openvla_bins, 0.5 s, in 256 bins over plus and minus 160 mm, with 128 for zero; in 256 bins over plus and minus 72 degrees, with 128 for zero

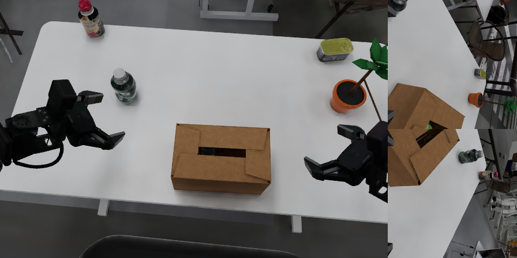R 278 29 733, -57 -40 72, 75 -61 25, 107. L -178 -33 758, 74 -22 64, 52 79 -33, 107. Camera 896, 0 -39 -92

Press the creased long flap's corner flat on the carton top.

done
